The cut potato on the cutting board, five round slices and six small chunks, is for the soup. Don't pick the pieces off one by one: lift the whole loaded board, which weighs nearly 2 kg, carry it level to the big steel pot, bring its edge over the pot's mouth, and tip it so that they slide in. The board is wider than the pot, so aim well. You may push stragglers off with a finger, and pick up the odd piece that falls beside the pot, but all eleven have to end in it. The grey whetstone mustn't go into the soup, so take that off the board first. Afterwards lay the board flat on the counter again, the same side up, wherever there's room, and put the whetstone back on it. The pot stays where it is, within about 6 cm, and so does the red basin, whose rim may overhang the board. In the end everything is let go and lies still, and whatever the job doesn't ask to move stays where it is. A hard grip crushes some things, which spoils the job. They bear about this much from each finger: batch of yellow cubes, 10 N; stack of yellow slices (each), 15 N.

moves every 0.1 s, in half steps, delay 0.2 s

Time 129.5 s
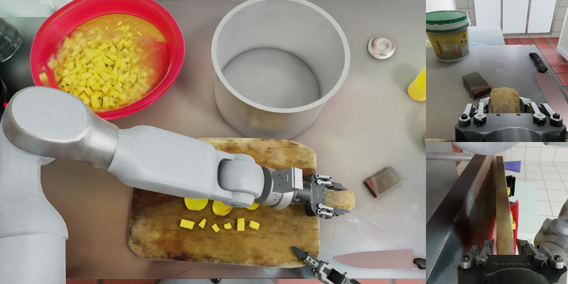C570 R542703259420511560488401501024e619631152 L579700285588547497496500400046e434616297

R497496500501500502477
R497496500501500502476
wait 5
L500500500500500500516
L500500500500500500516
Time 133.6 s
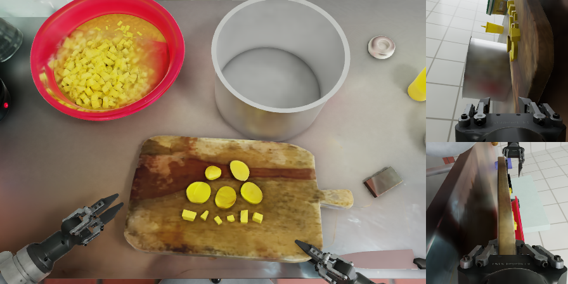C570 R543699262420513558500402522024e628623162 L447699286575513565501598479047e387645153

L496538501e452472536
Re505494509 L500522494
Re505494509 L500512494
hold
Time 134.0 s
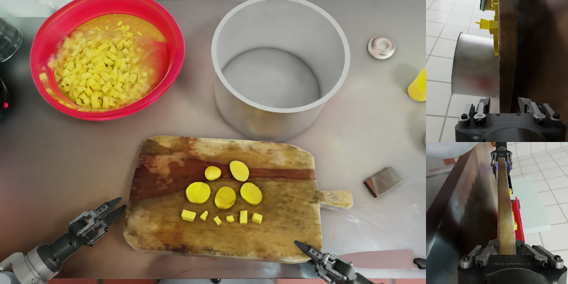C570 R543699262419513558500402522024e628622163 L447705286575513565501598479047e384647157

hold
hold
L505500506
L512500511
L527500524e460486543
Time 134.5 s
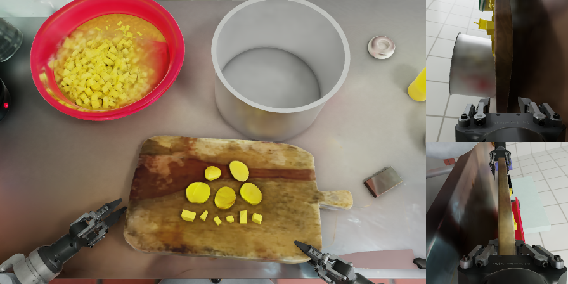C570 R543699262419513558500402522024e629622163 L447706286575513565501598479047e382646159

L539500532e448486559
L547502533
L547506533
L539502530e482516543
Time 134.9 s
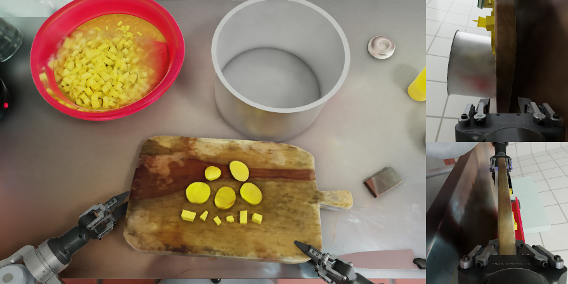C570 R543699262419513558500402522024e629622163 L453707291574514565501598478047e377646166

L532500525e480508541
L523500517
L515500511
L508498506500500500460
